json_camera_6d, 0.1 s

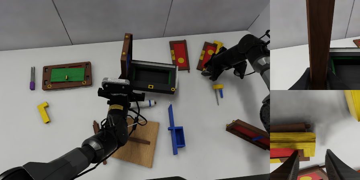R 288 -82 820, -32 23 92, -42 84 -35, 34. L -35 -38 677, 10 -73 68, 99 12 -2, 16. Camera 760, 1 -37 -93
{"right": {"position": [0.288, -0.082, 0.820], "rotation": [0.849, 0.501, 0.168, -0.424, 0.835, -0.350], "gripper": 0.034}, "left": {"position": [-0.035, -0.038, 0.677], "rotation": [0.064, -0.672, -0.737, 0.993, 0.119, -0.022], "gripper": 0.016}}

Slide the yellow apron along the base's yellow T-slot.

{"right": {"position": [0.287, -0.081, 0.828], "rotation": [0.852, 0.496, 0.169, -0.422, 0.840, -0.341], "gripper": 0.033}, "left": {"position": [-0.035, -0.038, 0.677], "rotation": [0.064, -0.673, -0.737, 0.993, 0.118, -0.021], "gripper": 0.000}}
